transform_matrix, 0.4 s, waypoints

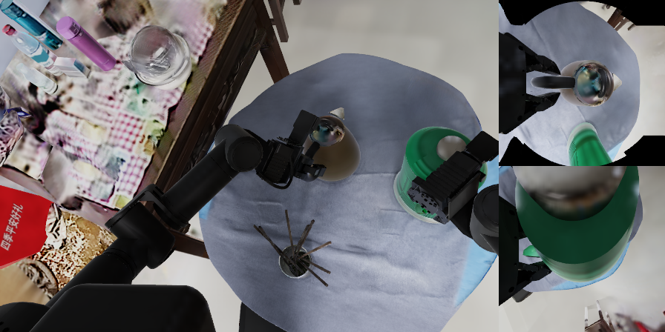R 358 -333 195, 7 2 -100, -69 -72 -6, 51. L 487 -54 132, 30 -18 -94, -49 -87 1, 49. Camera 149 -210 1062, 32 33 -89, 10 -95 -31
right matrix: 0.723 -0.687 0.069 0.358 -0.690 -0.724 0.016 -0.333 0.039 -0.059 -0.997 0.195; gripper: 0.051
left matrix: 0.818 -0.495 0.295 0.487 -0.461 -0.869 -0.181 -0.054 0.346 0.012 -0.938 0.132; gripper: 0.049

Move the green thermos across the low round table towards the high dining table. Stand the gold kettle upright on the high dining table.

right matrix: 0.727 -0.683 0.075 0.365 -0.685 -0.728 0.014 -0.334 0.045 -0.062 -0.997 0.192; gripper: 0.000
left matrix: 0.814 -0.501 0.295 0.491 -0.470 -0.866 -0.172 -0.053 0.342 0.001 -0.940 0.126; gripper: 0.000
